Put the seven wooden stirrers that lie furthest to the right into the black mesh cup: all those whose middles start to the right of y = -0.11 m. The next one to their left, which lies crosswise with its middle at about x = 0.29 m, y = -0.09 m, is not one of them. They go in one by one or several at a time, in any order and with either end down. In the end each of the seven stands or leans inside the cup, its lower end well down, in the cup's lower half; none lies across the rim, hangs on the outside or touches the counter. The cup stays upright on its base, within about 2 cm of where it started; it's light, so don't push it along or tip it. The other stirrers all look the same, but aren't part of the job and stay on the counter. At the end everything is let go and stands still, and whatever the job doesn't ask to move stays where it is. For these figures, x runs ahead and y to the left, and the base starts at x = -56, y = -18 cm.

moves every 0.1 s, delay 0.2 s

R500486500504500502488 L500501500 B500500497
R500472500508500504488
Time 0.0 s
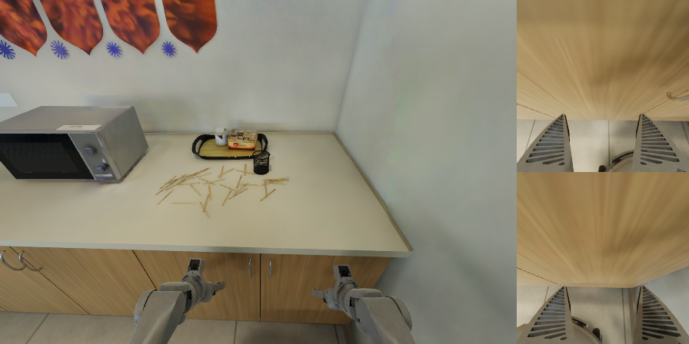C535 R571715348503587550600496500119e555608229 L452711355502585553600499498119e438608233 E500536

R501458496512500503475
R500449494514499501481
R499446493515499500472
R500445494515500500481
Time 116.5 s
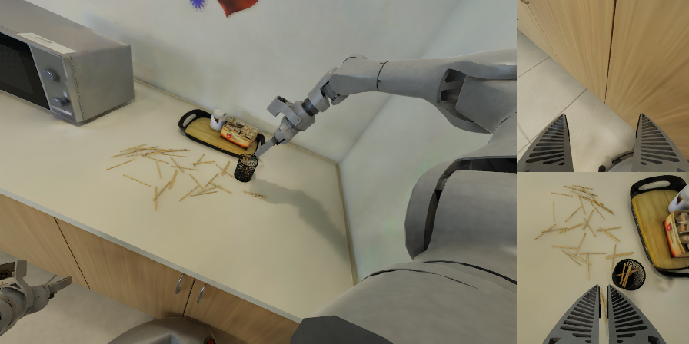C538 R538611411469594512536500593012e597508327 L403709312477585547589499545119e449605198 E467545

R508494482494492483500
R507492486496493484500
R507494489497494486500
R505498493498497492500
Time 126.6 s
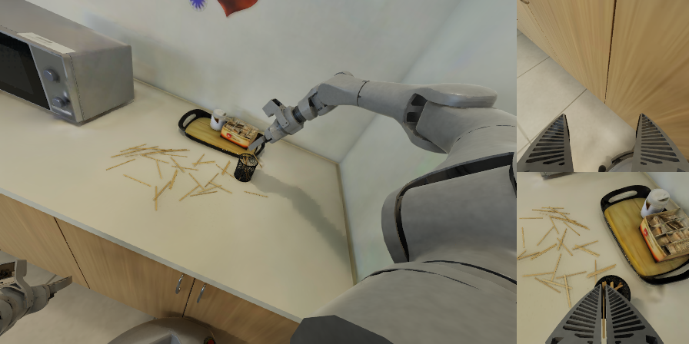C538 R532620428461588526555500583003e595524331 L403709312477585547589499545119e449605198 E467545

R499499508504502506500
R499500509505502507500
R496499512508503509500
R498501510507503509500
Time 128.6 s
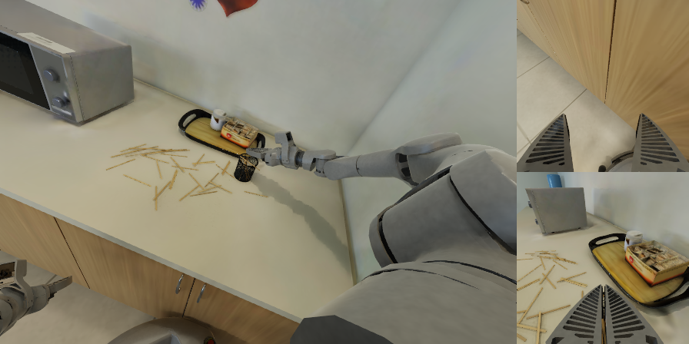C538 R532630438433550555564500577002e604540320 L403709312477585547589499545119e449605198 E467545

R503511496501500501514e496502504
R502507497500500500511e497498504
R498499501501499500506
R499498501
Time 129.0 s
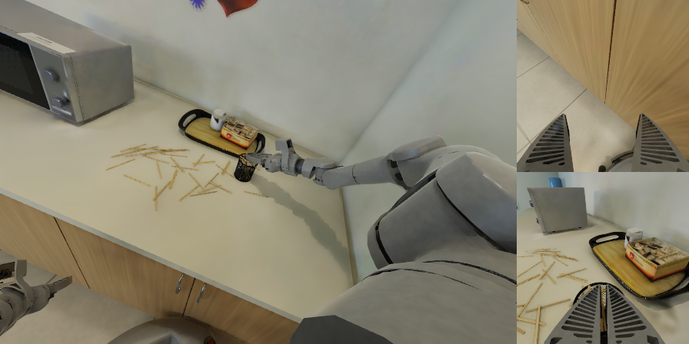C538 R533634436432547556563500577010e603542321 L403709312477585547589499545119e449605198 E467545

hold
R501503498
R501494498
R501485499
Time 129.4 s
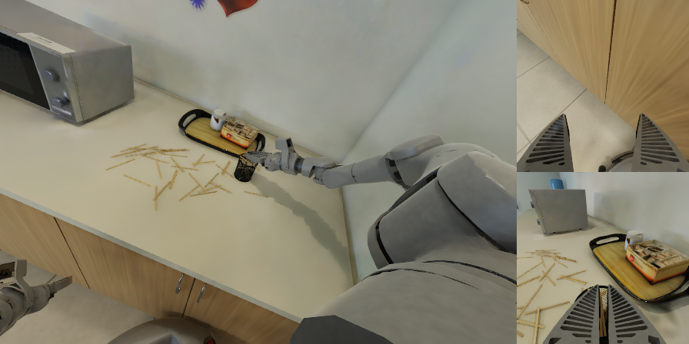C538 R533633437431546556563500578012e603541321 L403709312477585547589499545119e449605198 E467545

R501480502497500497500
R502482501495499493500
R502477498493497490500
R504475493492496488500
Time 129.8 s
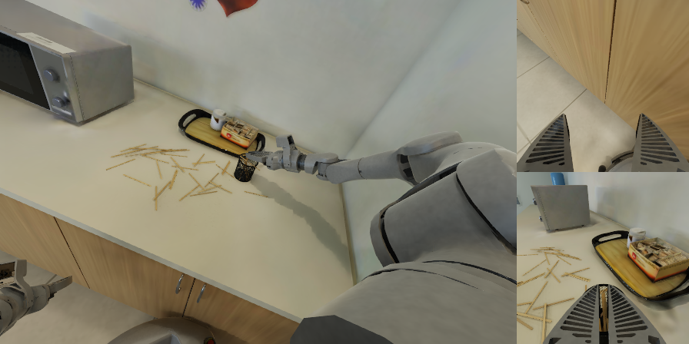C538 R533631434433552552561500579012e605537320 L403709312477585547589499545119e449605198 E467545

R503472490492495488500
R502473488492494488500
R503476486492494488500
R504478485492493487500
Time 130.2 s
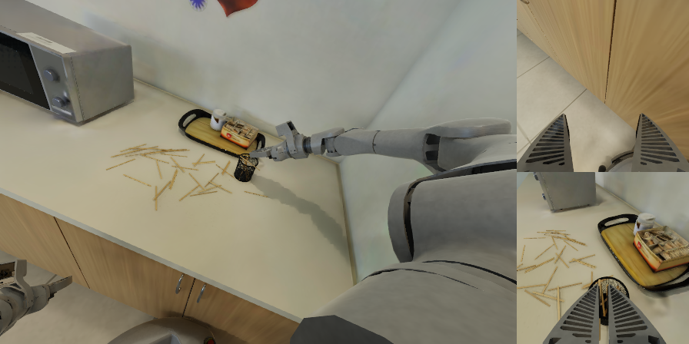C538 R536626429440568542557500582012e607530318 L403709312477585547589499545119e449605198 E467545

R505480484493493486500
R506482483493493485500e488478512
R505482481493493485500e486481512
R506485480493493485500
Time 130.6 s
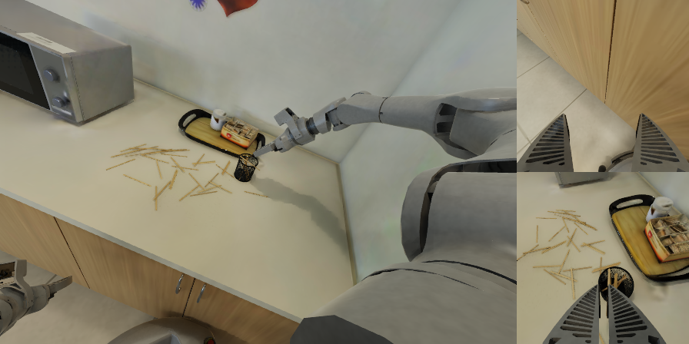C538 R539619421453585525548501588012e603518323 L403709312477585547589499545119e449605198 E467545

R507485481493493484500
R506483482494493484500
R506485485496494486500e483485510
R506488487496494488500e485491508
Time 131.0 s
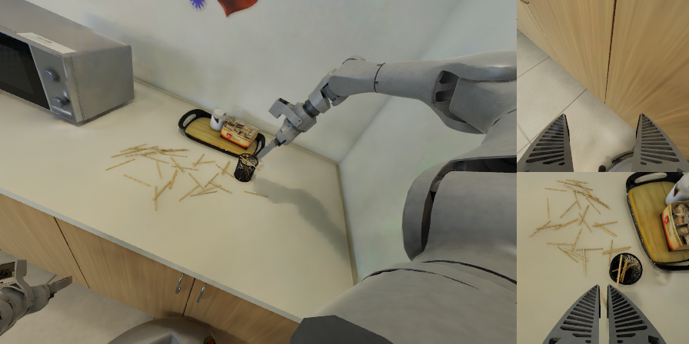C538 R542613412471595511539501592012e597510328 L403709312477585547589499545119e449605198 E467545

R503496490497497493500
R501499498
hold
hold
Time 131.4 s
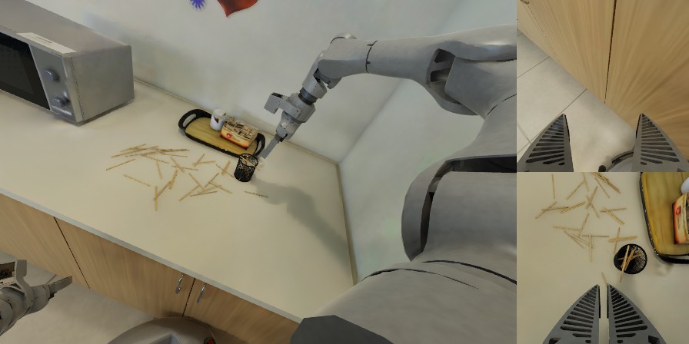C538 R544610407483598505533501594012e592505331 L403709312477585547589499545119e449605198 E467545

hold
R503503505502500504500
R506508508504501509500
R505506506503501508500
R503505506503500508500
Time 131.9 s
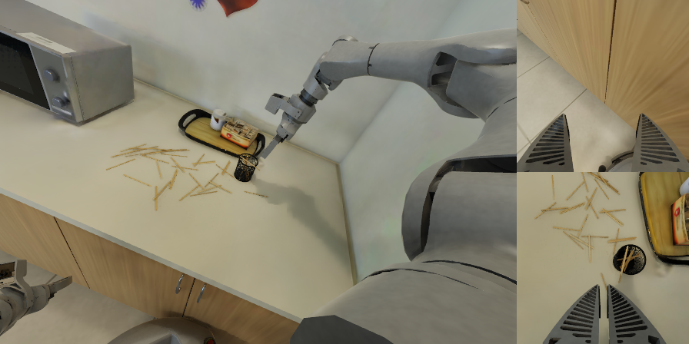C538 R544611408480598507533500594012e594507330 L403709312477585547589499545119e449605198 E467545

R505506508504500510500e520525486
R507508509504501512500e521529484
R502506504502501509500
R504506505502501508500
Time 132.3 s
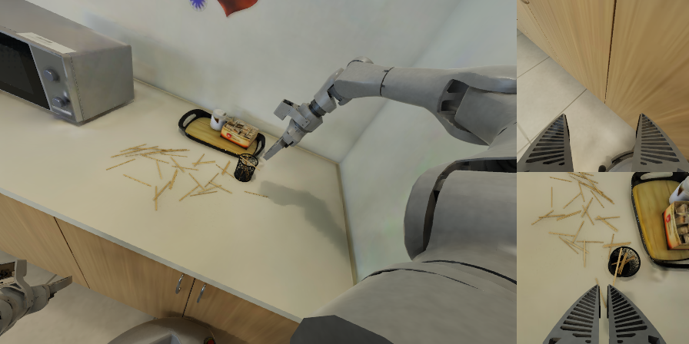C538 R547614411469594512533499594012e601515324 L403709312477585547589499545119e449605198 E467545

R506507507503501510500
R508510507503501511500
R506508503502500507500
R506509502502501508500
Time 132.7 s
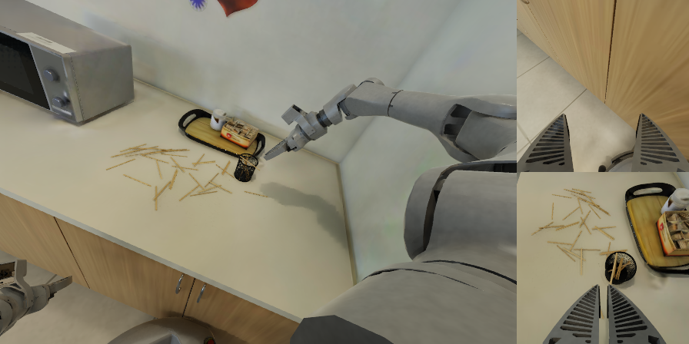C538 R548616414456588517534499594012e606522320 L403709312477585547589499545119e449605198 E467545

R506510504503501511500
R507512504503502511500
R506513504504502511500
R506514503505503512500
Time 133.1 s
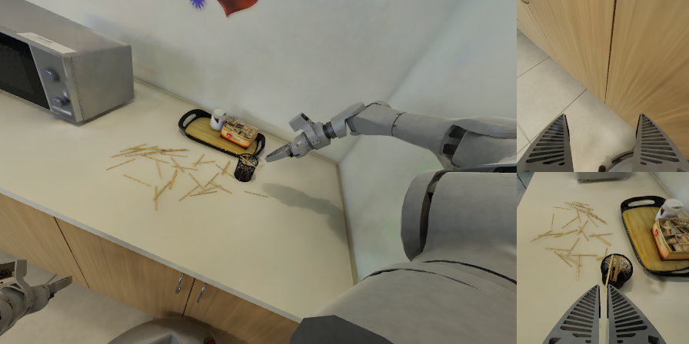C538 R550619416446581521535499593012e608529316 L403709312477585547589499545119e449605198 E467545

R508515502504503510500
R506514501504504510500
R504514500504504509500
R506516498503504508500
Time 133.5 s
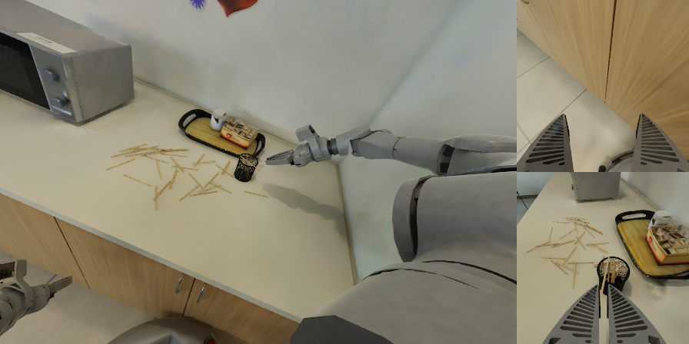C538 R551623418434569529539499592012e610534313 L403709312477585547589499545119e449605198 E467545

R505512498502502505500
R504512496502502504500
R501509498503503505500
R501510497503503505500
